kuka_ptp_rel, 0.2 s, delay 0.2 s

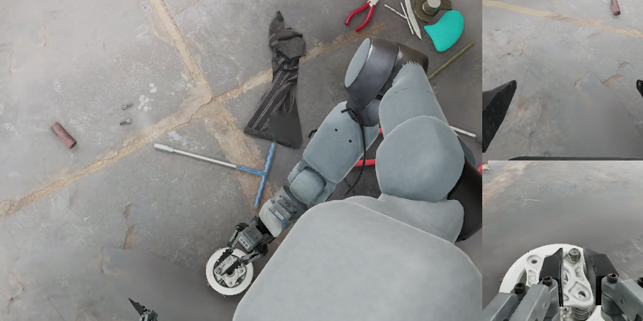R joints -34 52 -85 71 27 38 7, 195 2 59, 19 89 -42, 98 -19 4, 20. L joints 113 -75 -30 -122 -10 15 1, 304 211 234, 81 -12 -58, -14 -99 1, 101. Camera 109 41 1453, 14 -19 -97, -81 -59 0

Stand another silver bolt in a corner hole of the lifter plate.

R: PTP_REL {A1 0.39, A2 -1.56, A3 -0.06, A4 2.06, A5 -0.49, A6 -0.49, A7 0.16}
R: GRIP(39.6)
